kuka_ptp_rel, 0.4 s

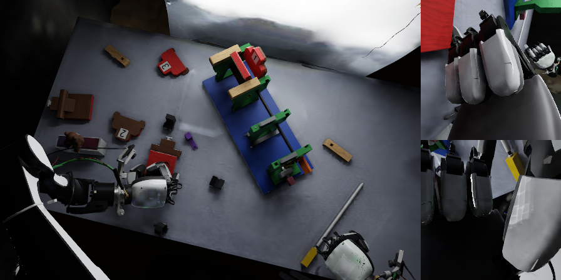R joints -113 -49 45 -12 91 -114, 212 -303 49, 1 -1 -100, -43 -90 0, 37, tips 43 104 72, 47 41 78, 26 78 11, 41 75 -2, 54 74 -18. L joints 89 -58 57 29 -71 119, 289 224 17, 23 0 -97, 1 -100 1, 74, tips 35 -120 79, 37 -19 82, 23 -72 15, 36 -75 1, 52 -72 -12. Camera 174 47 985, 24 6 -97, 25 -97 0

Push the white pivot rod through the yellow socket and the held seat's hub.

R: PTP_REL {A1 5.38, A2 -2.73, A3 -6.28, A4 1.47, A5 -6.40, A6 -7.01}
R: GRIP(33.6)
L: PTP_REL {A1 0.01, A2 0.00, A3 -0.11, A4 -0.04, A5 0.05, A6 0.11}
L: GRIP(31.6)
